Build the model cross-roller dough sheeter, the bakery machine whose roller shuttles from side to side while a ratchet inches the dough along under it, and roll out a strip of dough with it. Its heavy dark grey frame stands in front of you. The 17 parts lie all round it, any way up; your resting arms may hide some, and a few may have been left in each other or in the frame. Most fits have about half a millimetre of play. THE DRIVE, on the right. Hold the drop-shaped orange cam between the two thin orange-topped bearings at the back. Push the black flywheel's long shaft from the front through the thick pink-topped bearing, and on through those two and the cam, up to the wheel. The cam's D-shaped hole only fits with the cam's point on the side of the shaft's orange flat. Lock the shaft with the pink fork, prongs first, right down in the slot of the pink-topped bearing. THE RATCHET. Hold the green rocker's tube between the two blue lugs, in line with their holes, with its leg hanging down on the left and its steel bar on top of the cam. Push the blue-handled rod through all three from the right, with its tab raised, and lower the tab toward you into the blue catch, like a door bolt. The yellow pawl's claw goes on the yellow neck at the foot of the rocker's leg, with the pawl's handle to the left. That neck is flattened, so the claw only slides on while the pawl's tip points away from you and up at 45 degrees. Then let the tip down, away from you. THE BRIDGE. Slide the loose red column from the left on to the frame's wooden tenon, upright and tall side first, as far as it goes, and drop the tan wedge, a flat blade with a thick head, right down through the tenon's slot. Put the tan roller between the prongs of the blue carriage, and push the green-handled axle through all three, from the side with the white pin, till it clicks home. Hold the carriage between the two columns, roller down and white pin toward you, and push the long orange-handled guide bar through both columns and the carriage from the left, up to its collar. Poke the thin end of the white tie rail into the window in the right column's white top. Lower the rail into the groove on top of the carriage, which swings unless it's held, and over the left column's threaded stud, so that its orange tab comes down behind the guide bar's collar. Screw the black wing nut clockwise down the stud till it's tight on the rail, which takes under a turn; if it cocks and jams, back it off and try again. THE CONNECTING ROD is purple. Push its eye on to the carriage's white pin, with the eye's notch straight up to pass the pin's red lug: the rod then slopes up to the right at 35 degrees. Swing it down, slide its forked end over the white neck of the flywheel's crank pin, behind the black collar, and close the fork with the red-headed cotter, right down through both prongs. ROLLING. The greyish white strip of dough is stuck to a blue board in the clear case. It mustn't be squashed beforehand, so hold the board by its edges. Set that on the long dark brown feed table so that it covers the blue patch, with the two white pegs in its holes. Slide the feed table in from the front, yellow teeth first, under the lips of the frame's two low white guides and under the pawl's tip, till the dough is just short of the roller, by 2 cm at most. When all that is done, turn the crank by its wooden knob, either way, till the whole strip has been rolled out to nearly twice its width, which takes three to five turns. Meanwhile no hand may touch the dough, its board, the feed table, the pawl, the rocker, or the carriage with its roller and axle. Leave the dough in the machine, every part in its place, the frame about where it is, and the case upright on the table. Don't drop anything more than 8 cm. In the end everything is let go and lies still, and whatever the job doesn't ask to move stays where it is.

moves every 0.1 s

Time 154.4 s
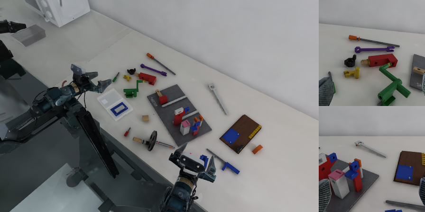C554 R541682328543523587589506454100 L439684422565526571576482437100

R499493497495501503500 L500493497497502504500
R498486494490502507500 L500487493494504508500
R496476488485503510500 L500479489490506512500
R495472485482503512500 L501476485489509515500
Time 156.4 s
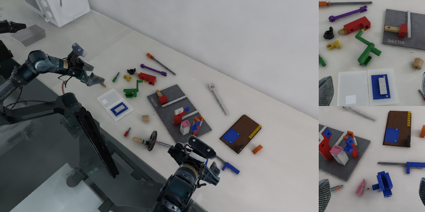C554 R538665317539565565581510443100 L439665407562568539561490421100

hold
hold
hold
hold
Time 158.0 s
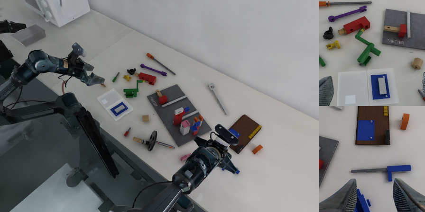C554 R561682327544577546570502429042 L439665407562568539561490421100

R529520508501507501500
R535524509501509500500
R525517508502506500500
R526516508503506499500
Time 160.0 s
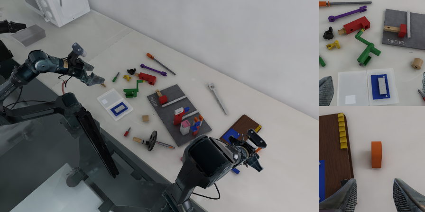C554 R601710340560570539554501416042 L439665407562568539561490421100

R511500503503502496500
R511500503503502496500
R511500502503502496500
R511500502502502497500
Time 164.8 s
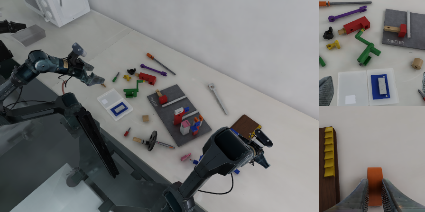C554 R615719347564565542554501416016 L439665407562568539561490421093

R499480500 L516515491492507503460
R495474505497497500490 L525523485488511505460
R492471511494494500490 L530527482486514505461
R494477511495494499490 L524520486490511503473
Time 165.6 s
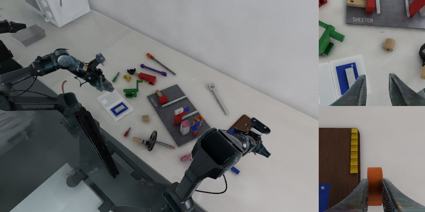C554 R609710352557571542566492425016 L453678398559580506544474414027

R481485520491486499490 L527521481489512502500
R482486518492486498490 L524519483490510501500
R481485518492486498490 L524520481490510501500
R479485517491485498490 L526522480489511502500
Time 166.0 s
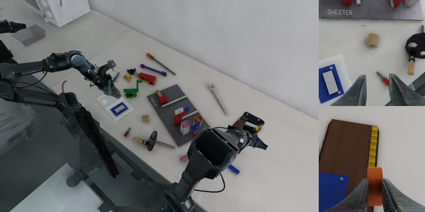C554 R603708357550575544576485437016 L461684393557582489535464413027

R480485516492486498490 L524522480490510502500
R479485515492486498490 L524523479490510503500
R478484514492486498490 L524525477490510504500
R478484514492486498490 L523526478490509504500
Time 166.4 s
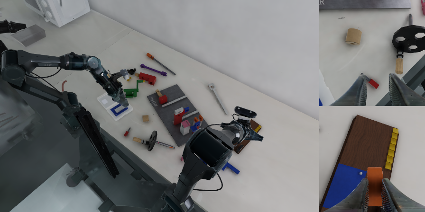C554 R596705361544578544585480450016 L469692386550582473528455415027

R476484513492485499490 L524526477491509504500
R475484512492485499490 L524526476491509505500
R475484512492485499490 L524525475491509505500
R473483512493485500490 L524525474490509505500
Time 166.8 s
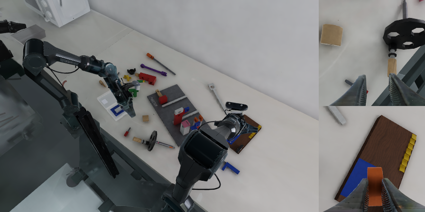C554 R588702365537582543591475468016 L476702379540582458524447419027

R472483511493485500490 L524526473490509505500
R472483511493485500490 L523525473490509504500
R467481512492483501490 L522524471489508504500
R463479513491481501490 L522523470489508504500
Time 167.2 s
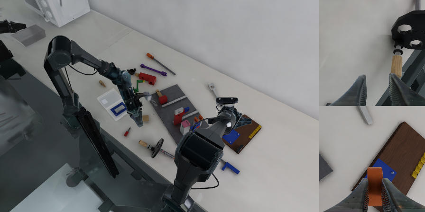C554 R579698368529586541596474487016 L484711371531579447522440423027

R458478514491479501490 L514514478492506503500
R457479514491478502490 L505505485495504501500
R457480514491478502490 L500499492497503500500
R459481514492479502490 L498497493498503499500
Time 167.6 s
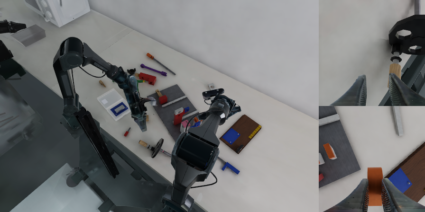C554 R566693373518591537596476513016 L487715368528577442521437426027

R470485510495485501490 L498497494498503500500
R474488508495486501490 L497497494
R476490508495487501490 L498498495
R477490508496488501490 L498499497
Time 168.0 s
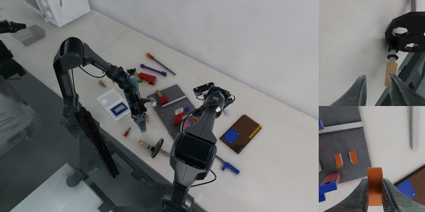C554 R558689376512593535593477529016 L487714367527576441520435426027

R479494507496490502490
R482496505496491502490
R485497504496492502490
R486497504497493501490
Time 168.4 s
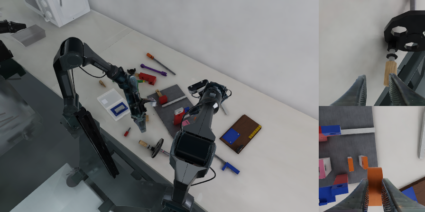C554 R554688377508594533590478538016 L487714366527576440519435426027

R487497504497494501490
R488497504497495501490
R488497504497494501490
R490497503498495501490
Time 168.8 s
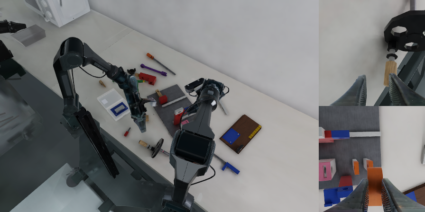C554 R551687379507595532588479543016 L487714366527576440519435426027

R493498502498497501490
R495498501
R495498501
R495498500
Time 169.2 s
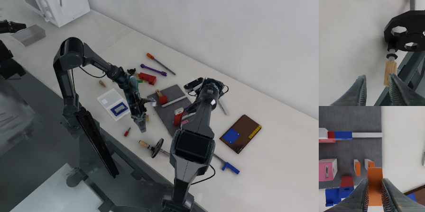C554 R550687379506595531587480545016 L487714366527576440519435426027

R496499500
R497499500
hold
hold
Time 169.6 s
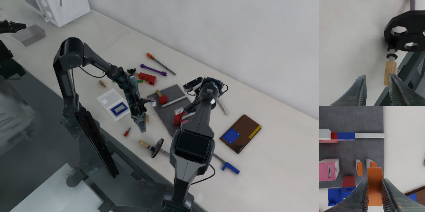C554 R550687379505595530587481545016 L487714366527576440519435426027

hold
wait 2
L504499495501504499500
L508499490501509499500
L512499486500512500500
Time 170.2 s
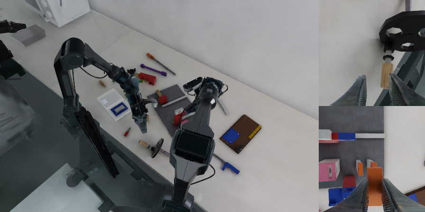C554 R549687379505595530587481546016 L489713365525576439514435425027

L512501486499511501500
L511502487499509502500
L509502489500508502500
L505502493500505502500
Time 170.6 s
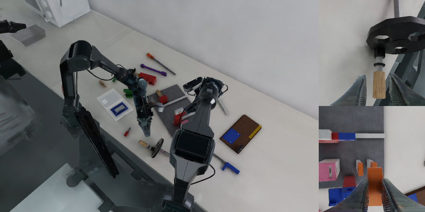C554 R549687379505595530587481546016 L492713360517575437505435424027

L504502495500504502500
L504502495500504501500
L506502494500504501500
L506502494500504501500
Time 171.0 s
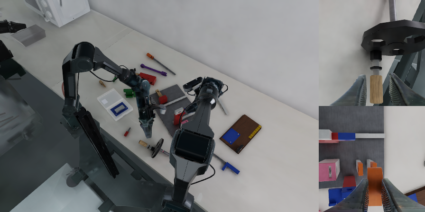C554 R549687379505595530587481546016 L494713359514575436501435424027

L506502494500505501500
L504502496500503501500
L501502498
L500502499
